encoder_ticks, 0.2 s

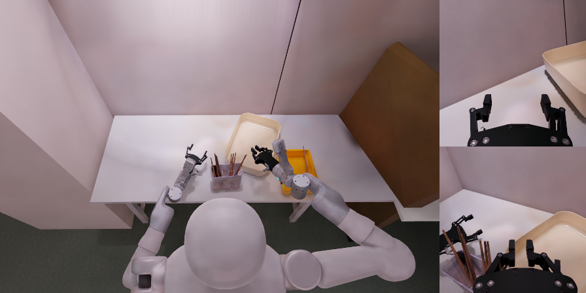R joints 99 81 -100 -128 98 10 -15, 486 -162 290, 82 52 -24, 51 -86 -9, 16. L joints -13 23 26 -94 -11 2 -1, 588 97 137, 90 -43 8, -39 -88 -26, 69. Camera -81 16 1206, 54 -2 -84, -4 -100 0
3169,2972,909,590,3163,2166,1877,16,1902,2315,2338,978,1921,2067,2032,69

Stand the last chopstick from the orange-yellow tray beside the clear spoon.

3165,2937,912,676,3163,2243,1877,15,1902,2315,2338,978,1921,2067,2032,69
